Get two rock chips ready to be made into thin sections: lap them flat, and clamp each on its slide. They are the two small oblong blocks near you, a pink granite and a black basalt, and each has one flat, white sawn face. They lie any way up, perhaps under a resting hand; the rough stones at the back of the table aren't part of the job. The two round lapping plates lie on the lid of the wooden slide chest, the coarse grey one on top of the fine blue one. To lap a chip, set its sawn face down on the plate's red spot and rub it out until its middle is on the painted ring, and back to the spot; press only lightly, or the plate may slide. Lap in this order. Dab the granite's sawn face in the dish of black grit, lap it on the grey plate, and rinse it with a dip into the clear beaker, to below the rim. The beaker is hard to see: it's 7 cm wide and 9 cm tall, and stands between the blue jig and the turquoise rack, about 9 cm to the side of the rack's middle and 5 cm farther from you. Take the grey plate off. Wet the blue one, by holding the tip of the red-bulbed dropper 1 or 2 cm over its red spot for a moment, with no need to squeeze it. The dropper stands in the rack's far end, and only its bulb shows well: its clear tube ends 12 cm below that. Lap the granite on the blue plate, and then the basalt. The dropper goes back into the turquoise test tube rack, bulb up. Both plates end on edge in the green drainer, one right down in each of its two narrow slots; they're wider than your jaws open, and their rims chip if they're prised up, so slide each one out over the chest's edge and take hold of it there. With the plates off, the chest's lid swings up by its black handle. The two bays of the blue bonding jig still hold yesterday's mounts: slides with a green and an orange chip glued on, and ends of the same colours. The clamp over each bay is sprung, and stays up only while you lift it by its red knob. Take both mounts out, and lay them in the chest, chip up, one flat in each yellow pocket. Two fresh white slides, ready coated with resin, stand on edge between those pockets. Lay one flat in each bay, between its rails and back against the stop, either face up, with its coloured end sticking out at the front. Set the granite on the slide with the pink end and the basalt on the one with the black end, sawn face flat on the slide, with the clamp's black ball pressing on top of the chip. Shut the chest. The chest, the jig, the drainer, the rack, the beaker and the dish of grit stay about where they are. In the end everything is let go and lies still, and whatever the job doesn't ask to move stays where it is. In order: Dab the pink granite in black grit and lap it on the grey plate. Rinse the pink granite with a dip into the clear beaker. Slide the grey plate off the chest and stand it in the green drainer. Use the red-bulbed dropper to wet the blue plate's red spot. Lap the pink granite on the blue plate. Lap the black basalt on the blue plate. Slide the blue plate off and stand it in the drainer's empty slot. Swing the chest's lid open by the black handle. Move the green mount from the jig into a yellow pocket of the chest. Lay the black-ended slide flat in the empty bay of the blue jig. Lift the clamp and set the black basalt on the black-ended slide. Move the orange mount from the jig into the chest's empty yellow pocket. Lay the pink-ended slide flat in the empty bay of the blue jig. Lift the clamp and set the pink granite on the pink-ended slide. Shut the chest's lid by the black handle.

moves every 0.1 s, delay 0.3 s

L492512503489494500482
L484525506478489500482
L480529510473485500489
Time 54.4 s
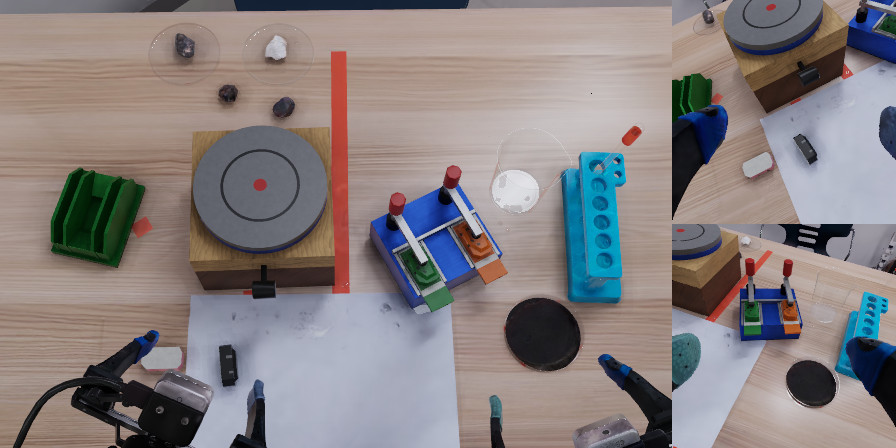C568 R550677286471527592594488533095e566628196 L476681289528542587590519462095e455637196

L476531512470483501500
L476533513469482500500
L475534515470482500500
L477534513471482500500e498533557
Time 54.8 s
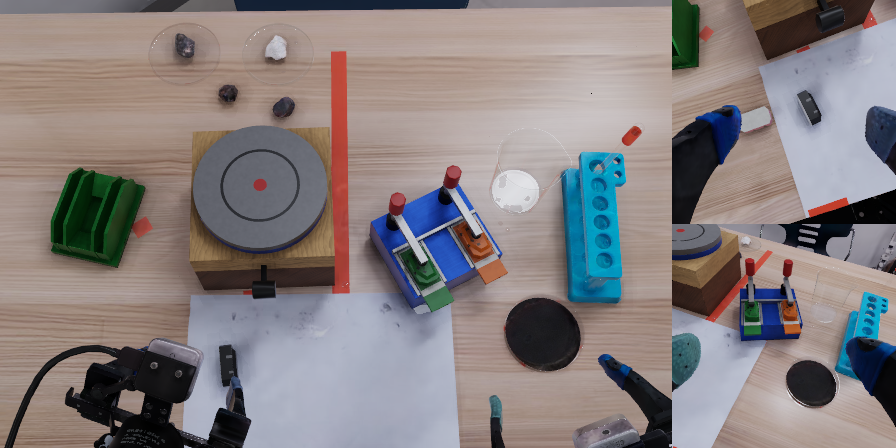C568 R550677286471527592594488533095e566628196 L470693289515570570595508471078e457644201

L480531513473484500500e494525558
L485523511479489500500
L489517509485492500500
L495509505493496500500
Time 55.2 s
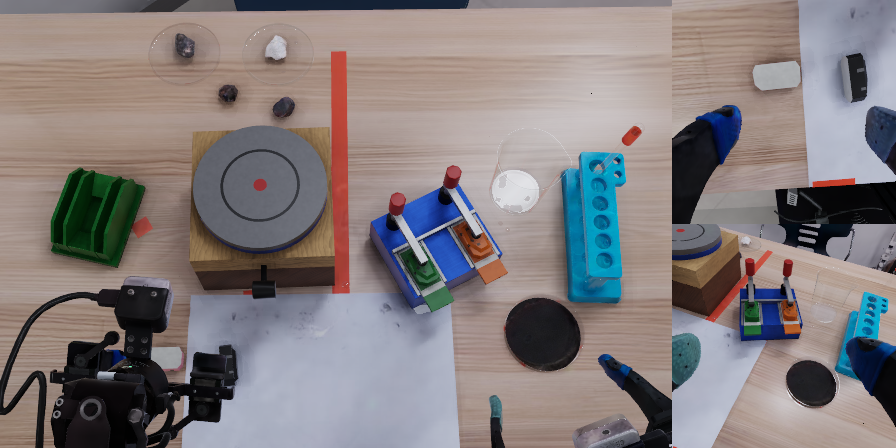C568 R550677286471527592594488533095e566628196 L460707292502594535600500494078e459658219

L498503503
hold
hold
hold
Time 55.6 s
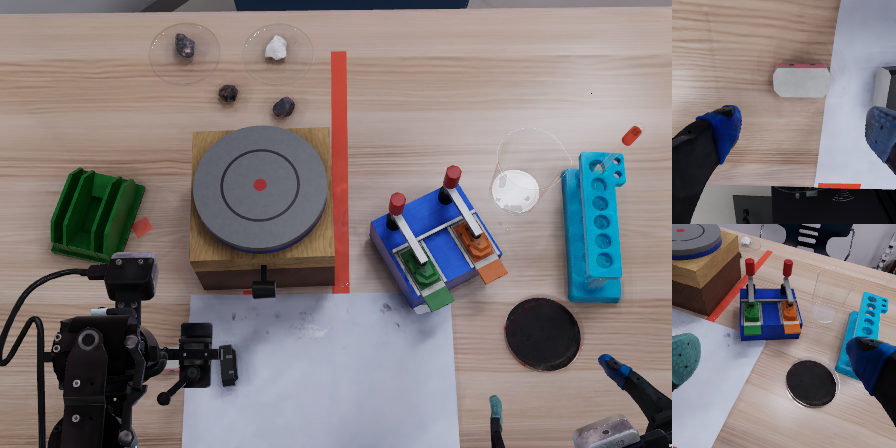C568 R550677286471527592594488533095e566628196 L456713294499598518600500503078e458662231

L502511503500500500495
L503521505500500500495
L503522504500500500490
L503518503500500499490
L502514503500500499490e496500505
L502513503500501500490e495500505
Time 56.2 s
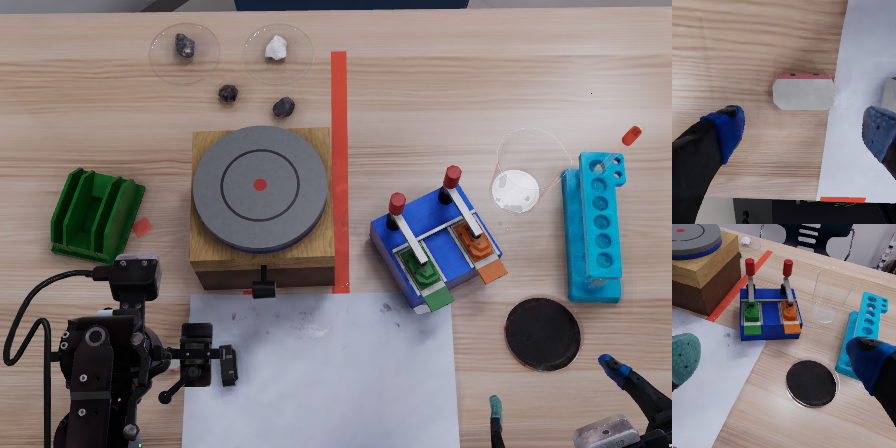C568 R550677286471527592594488533095e566628196 L456718295499598518600501503072e458662232

L501508502500501501490
L500503501500500500490
L500500501500500500490
L500500501500500500490
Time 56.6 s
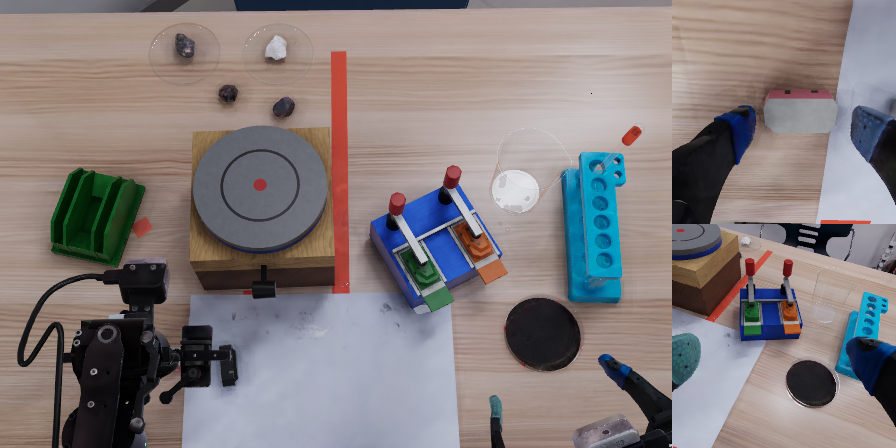C568 R550677286471527592594488533095e566628196 L457723296499598517600500503058e457662234

L500500501500500500490
L500500501500500500490
L500500501500500500490
L500500500500500500495
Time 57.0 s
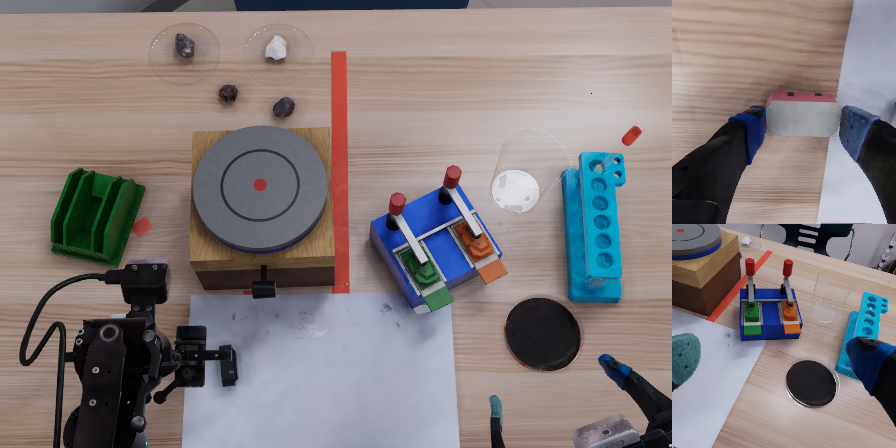C568 R550677286471527592594488533095e566628196 L457723296499598517600500502045e457662234

L500500500500500500495
R492503501491500508460 L505483499503501496460
R484506502483500516460 L509465498507503493460
R476503505478499521464 L519458499516506484460
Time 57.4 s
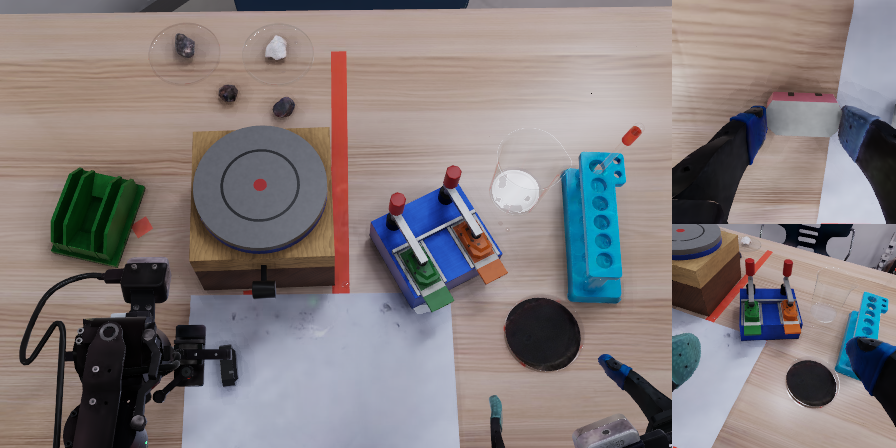C568 R550677286471527592594488533095e566628196 L457723296499598517600500502044e457662234

R474504506476499524483 L527461499523509477490
R473502508476498525494 L531464496525510475490
R474504507475499524500 L531464494525510475490
R474504506476499523500e509524520 L532468493524509474490
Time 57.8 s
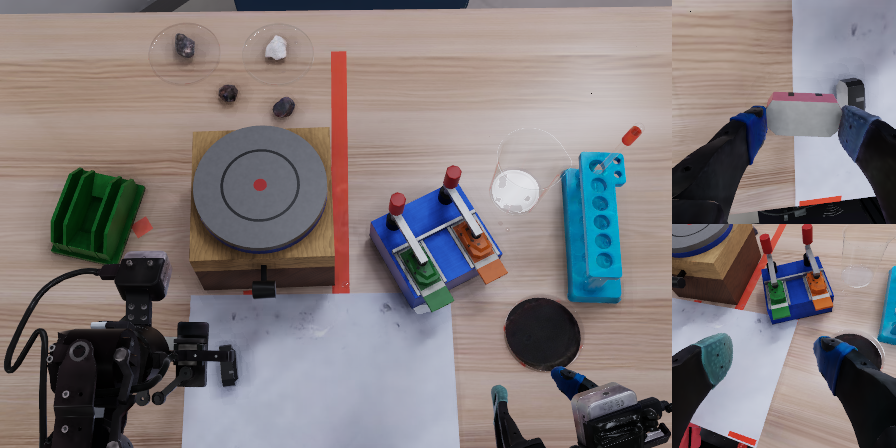C568 R544680286464544582593519530050e567629197 L464711297518593532598483494044e456660227

R474505506475499524500 L532473493523509474490
R475506506475499524500 L536479493523510474490e492492490
R476507506474499523500 L538484493523510473490e474492501
R476507506474500524500 L543491490522512474490
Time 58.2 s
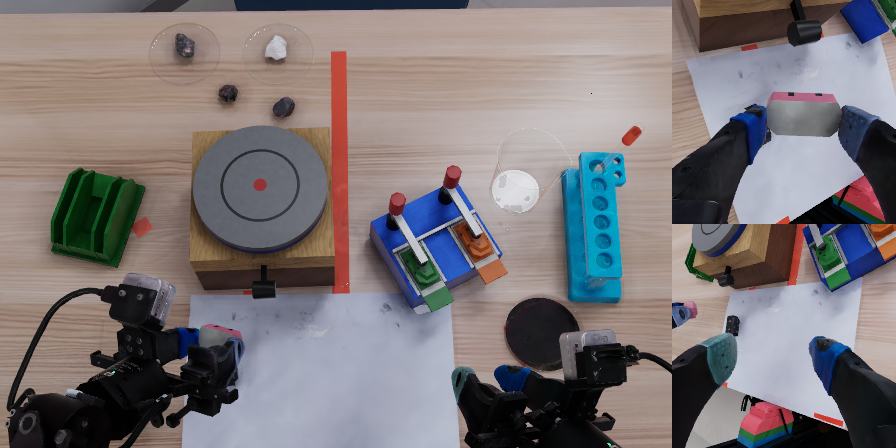C568 R533683287446556563579560515047e571637204 L478697297555562556584456468044e455655215

R476506507474500524500e484530528 L544497490522512475490
R479506506476500522500e477528525 L545499492522512475490
R479503508479501522500 L545502491523513475490
R485504506484501516500 L536505492518511481490
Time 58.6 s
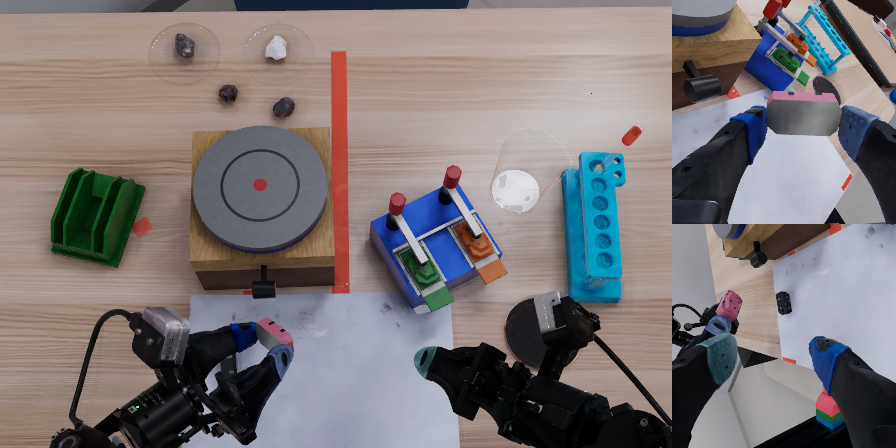C568 R523685288427554541554583487047e571647214 L493689295576517562560445442044e447653218

R488504504487500511500 L528504495514509485490
R493501502493500506500 L515503499507505493490
R498499502e492503502 L504502502
Re494502499
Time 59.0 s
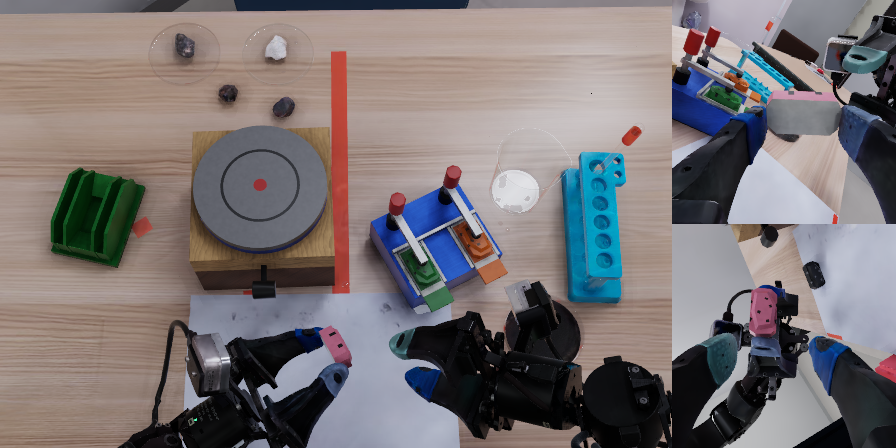C568 R517687290414544527533587463047e564655222 L507689293583479551536450421044e445658235

hold
hold
hold
hold
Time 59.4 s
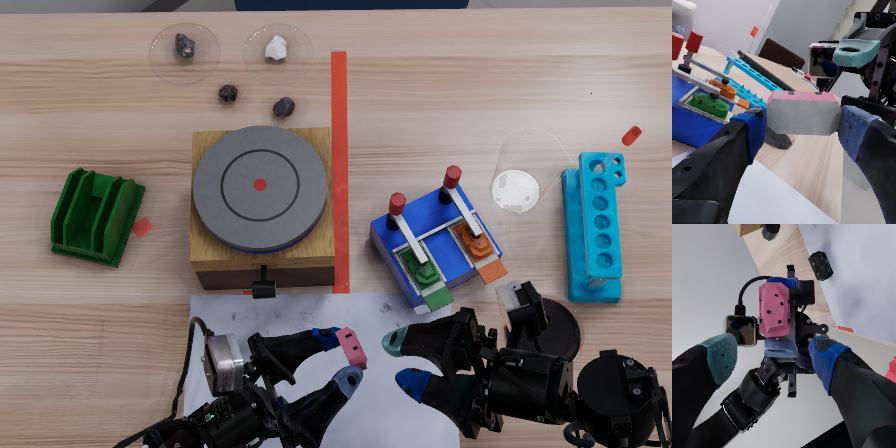C568 R515687290413541525529587459047e561657223 L509690293584474548532452418044e448660241

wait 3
R492504504502501500495
R485508508503502500495
R482507507502501501494
R485505505501500501494e477506505
R488505505501500500494e477505504
R489503505501501501494
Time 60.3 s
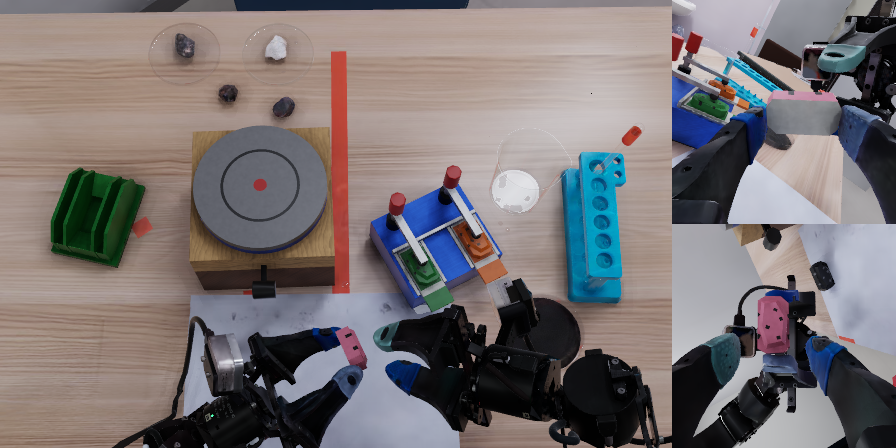C568 R512689292413541528528587460043e558658224 L509690293584474548532452418044e448660241

R495502503501500500494
R497500501500500500494
R498500500500500500494
R498500499501500500494
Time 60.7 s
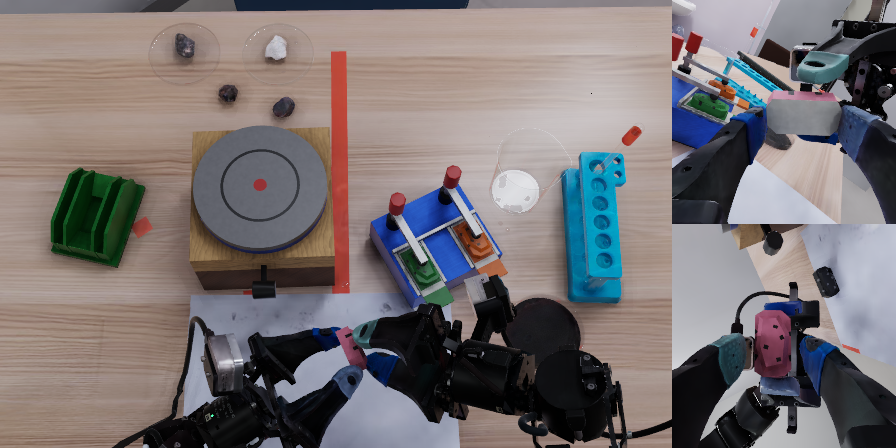C568 R508691294413541529528588461035e552659225 L509690293584474548532452418044e448660241

R498500499501499500494
R498500499500499500494
R499500499500500500494
R500500499500500500494
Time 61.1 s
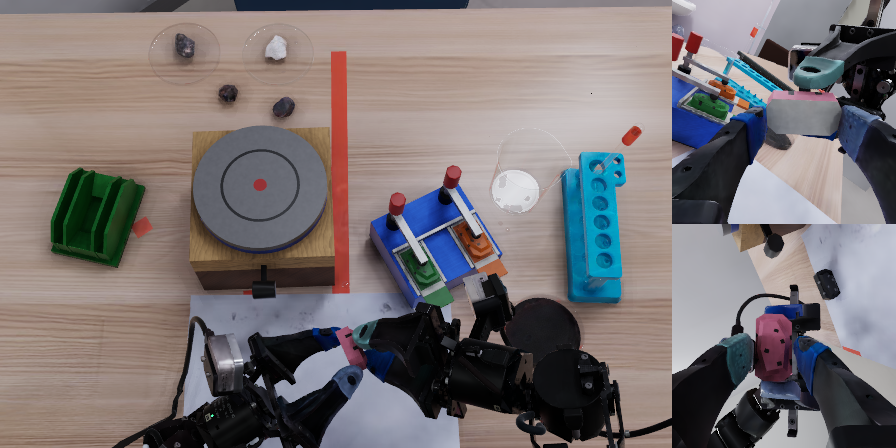C568 R508691294413541529528588461027e552660226 L509690293584474548532452418044e448660241

R500500499500500500495
R500500500500500500495
R500500500500500500477 L500500500500500500524
L500500500500500500524
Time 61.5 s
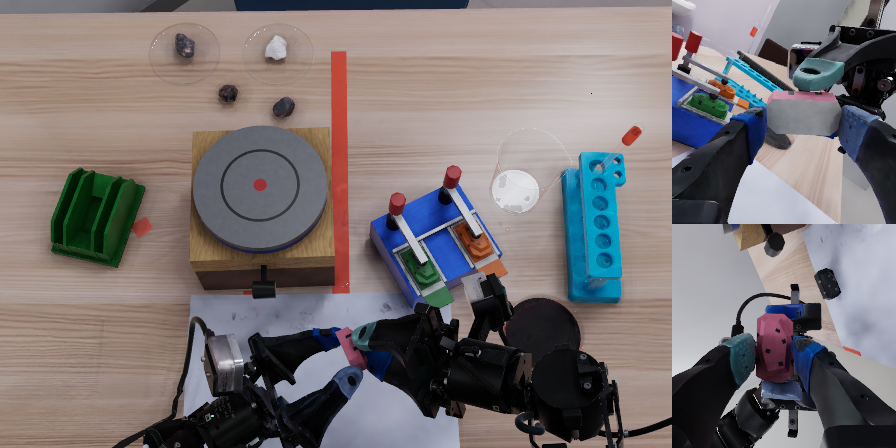C568 R507691294413540529528588462024e552660226 L509690293584474548532452418044e448660241

L500500500500500500521
L500500500500500500505
hold
hold
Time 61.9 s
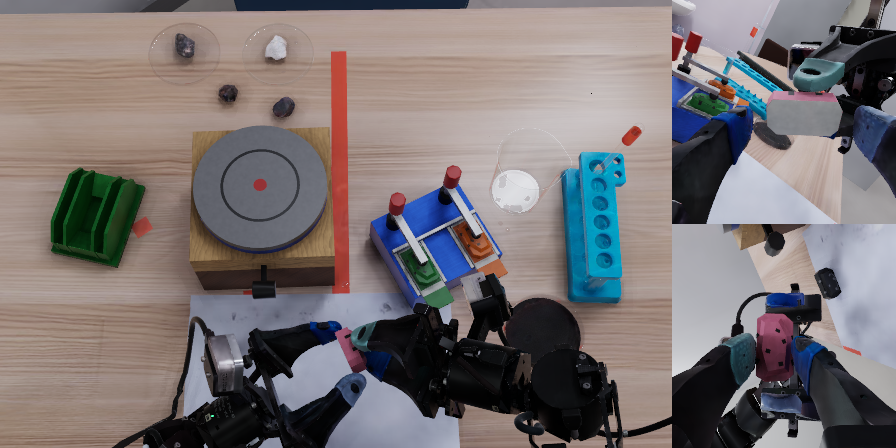C568 R507691294413540529528588462024e552660226 L509690293584474548532452418064e448660241

hold
L484503492499499501500
L467505485499497502500
R516506504504500489490 L454493488496488513500
R531512506509501478490 L453477495494481522500e440453457
R544516508513501471490 L450463499494477526500e439437462
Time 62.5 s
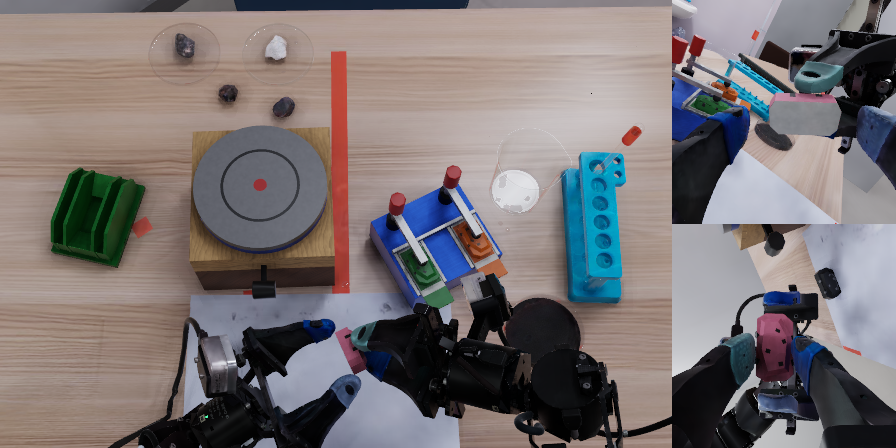C568 R507691294413540529528588462024e552659225 L506690292583474549533452418067e446658239

R547517507513501468490 L447461498492475529500
R549517509513500466490 L443467497490473529500
R546516508513500467490 L442474497490473529500
R546517508513500467490 L450488495492479524500
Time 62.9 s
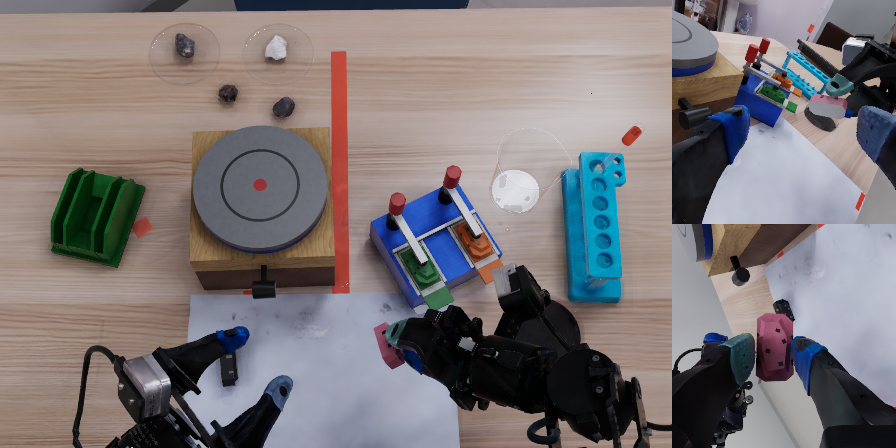C568 R520696297430561537554580472024e557658224 L487684291571499570564462434067e429644228

R545517506513499467490 L455499496493481521500
R546518506513499467490 L463503498494485517500
R546519505512500468490 L475502498496490511500
R541522503509500471490 L488502498498496505500
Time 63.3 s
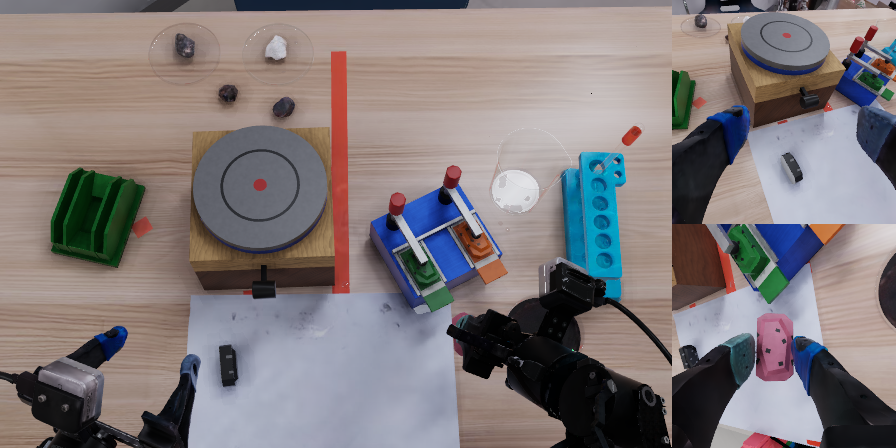C568 R540703302465578552586549484024e562656221 L463677292535530589594487467067e416620227

R537524503508501474490 L497501498
R522525502505500485490
R508526501502500494490
R500515502
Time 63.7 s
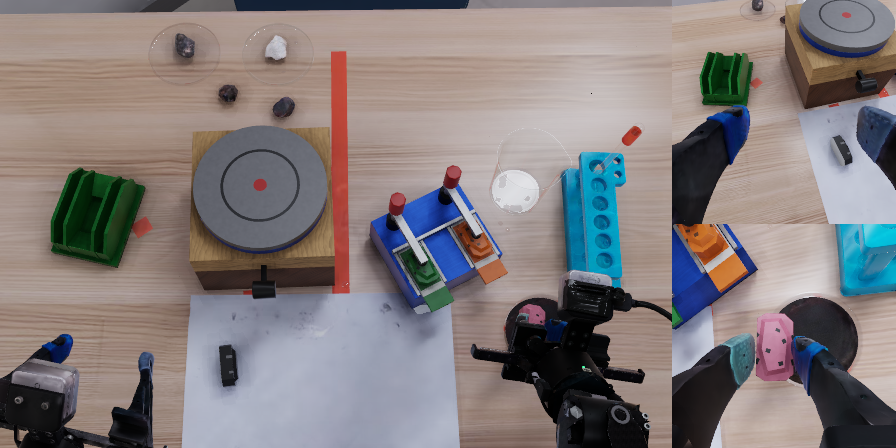C568 R558710305499574567599510490024e564654219 L454678291520537591598499479067e415615229

R498506500
hold
hold
hold
